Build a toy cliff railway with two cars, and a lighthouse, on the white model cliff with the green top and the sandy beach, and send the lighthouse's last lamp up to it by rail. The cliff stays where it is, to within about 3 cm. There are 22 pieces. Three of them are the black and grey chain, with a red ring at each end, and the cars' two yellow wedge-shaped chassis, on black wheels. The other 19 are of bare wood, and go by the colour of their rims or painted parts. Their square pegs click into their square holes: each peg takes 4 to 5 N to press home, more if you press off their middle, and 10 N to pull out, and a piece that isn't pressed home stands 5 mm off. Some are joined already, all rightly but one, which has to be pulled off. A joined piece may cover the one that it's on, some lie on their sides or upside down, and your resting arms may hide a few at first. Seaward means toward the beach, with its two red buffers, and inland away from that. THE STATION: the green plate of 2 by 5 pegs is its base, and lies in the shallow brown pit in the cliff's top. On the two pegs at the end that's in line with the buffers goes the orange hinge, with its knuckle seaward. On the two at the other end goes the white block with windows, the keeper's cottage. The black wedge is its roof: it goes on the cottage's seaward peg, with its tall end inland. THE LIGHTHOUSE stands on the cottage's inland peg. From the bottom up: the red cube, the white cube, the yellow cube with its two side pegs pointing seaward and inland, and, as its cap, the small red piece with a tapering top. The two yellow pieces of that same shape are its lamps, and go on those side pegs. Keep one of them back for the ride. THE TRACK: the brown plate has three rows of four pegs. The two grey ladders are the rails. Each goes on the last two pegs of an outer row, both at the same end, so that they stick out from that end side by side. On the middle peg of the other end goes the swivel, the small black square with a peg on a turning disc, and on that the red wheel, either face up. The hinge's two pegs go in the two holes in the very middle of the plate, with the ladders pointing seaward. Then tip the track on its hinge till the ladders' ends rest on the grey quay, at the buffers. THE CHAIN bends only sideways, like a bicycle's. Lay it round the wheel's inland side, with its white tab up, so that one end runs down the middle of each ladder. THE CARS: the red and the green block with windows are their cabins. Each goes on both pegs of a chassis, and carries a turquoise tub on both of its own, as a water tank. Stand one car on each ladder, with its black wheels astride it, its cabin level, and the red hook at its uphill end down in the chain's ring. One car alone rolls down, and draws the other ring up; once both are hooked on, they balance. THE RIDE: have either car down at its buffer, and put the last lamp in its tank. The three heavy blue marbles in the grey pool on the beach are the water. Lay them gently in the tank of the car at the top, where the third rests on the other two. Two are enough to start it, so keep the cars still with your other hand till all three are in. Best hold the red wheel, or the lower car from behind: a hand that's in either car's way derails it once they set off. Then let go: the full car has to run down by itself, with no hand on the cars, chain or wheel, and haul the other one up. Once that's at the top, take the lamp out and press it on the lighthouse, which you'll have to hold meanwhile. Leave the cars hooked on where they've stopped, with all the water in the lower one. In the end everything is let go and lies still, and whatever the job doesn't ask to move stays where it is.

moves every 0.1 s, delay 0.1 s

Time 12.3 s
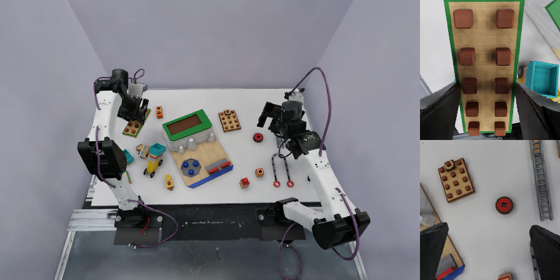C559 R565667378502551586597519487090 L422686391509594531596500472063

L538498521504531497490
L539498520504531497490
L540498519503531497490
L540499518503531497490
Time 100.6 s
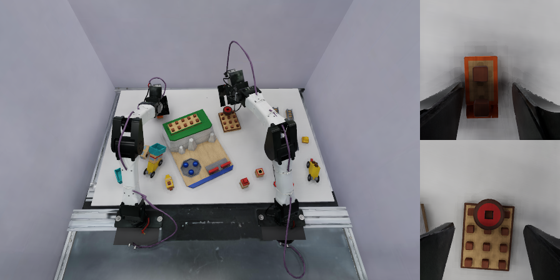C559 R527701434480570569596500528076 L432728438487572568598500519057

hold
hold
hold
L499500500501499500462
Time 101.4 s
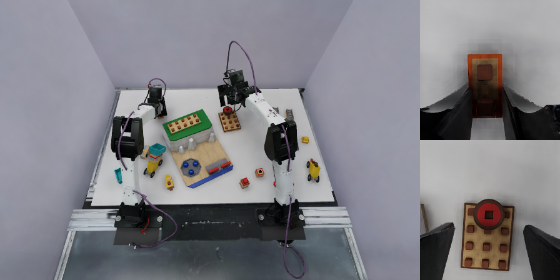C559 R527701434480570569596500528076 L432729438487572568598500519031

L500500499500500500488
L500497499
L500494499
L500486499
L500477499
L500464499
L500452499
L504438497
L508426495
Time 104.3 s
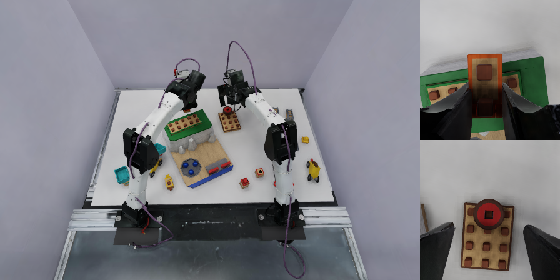C559 R527701434480570569596500528076 L473684413478573564595501531031

L513500489502490500490
L510496491502491500490
L509495491502492501490
L508496490501494501490
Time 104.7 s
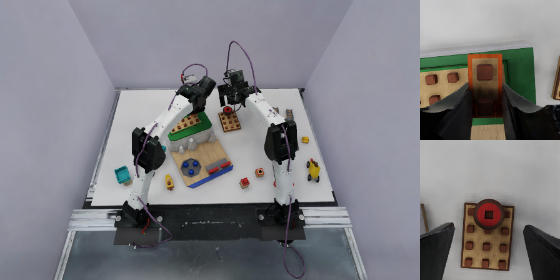C559 R527701434480570569596500528076 L481689410474574563593501538031

L506497490501495502490
L504496490500495502490
L501493493501496502490
L501493493501496502490
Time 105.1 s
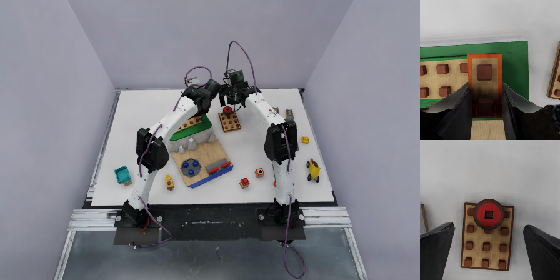C559 R527701434480570569596500528076 L484691408472574562591500541031

L501494492501497502490
L502495492501497502490
L502494493501497502490
L500493494501498502490
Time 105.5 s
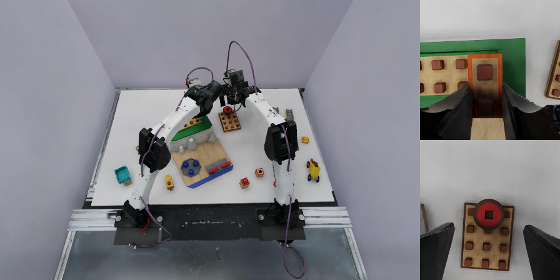C559 R527701434480570569596500528076 L486692408471574561591500542031

L497491495501498502490
L496490495501498502490
L495490495501498502490
L495490495500498503490
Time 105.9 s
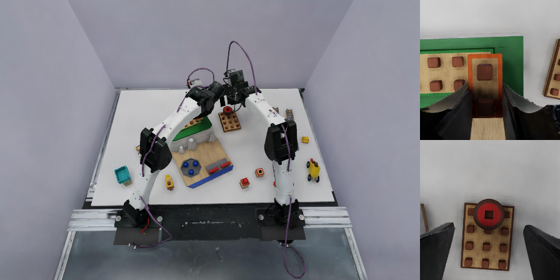C559 R527701434480570569596500528076 L487692407471574561590500543031

L495490495501499503490
L495490495
L495491495
L495492494
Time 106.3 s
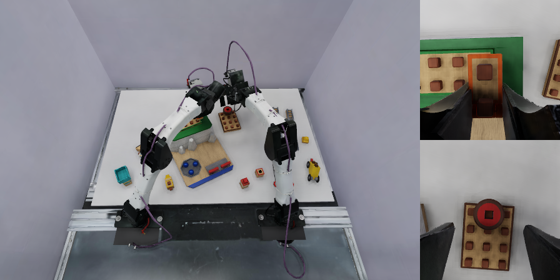C559 R527701434480570569596500528076 L487692408471573561590500543031

L495492494
L495492494
L495492494
L495492494
L496492494
L496493495
L496493495
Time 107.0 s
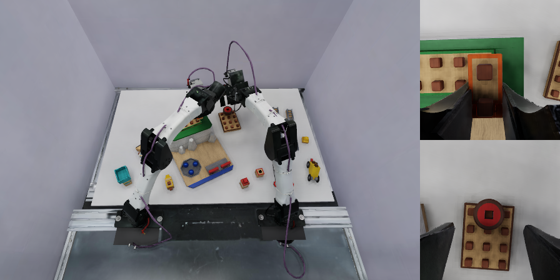C559 R527701434480570569596500528076 L487692407469573562590501544031

L496493496
L496493496
L496493496
L497493496
L497493496
L497493496
L497493496
L497493496
L497493496
L497494497
L496496497500499500490
L496500499501499499490
L495503500
L496500501503499498490
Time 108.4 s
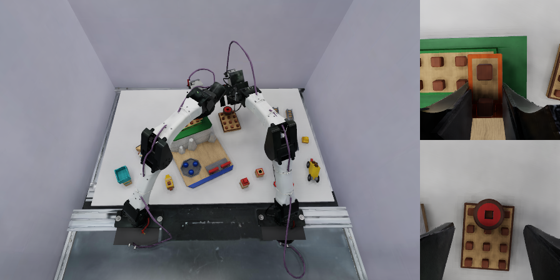C559 R527701434480570569596500528076 L486694407468573560590503544031

L497492503505499496490
L499488504506499495490
L498489504506499495490
L498491504505500495490
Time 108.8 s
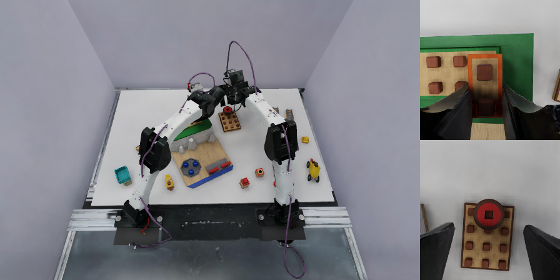C559 R527701434480570569596500528076 L486697407468573561590503544031

L497492503504500496490
L498492503503500496490
L498492503502500497490
L497492502502500497490
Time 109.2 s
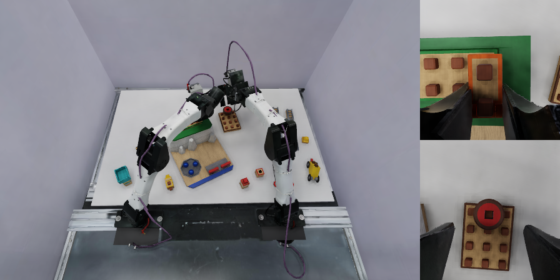C559 R527701434480570569596500528076 L486697407469571563590500544031

L497492501
L496492501
L496492501
L496492500
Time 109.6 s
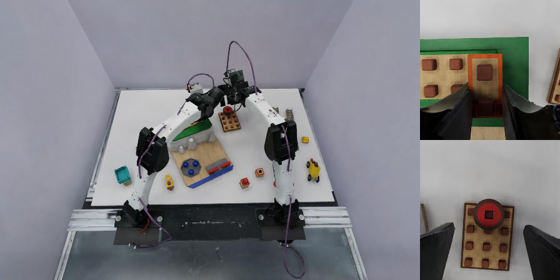C559 R527701434480570569596500528076 L486697408470571564590499544031

L496492500
L496492500
L496492500
L496492500
L496493500
L498493500
L500493500
L501492499
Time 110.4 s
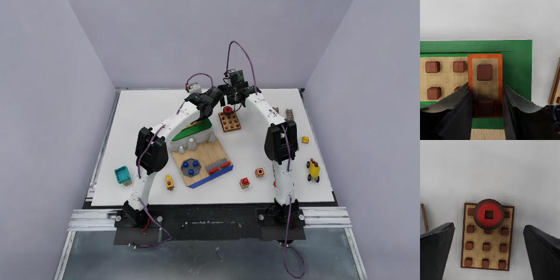C559 R527701434480570569596500528076 L485697408469571563589499545031

L501492499
L501492499
L501492499
L501492499
L501493499
L501494500
L501497500
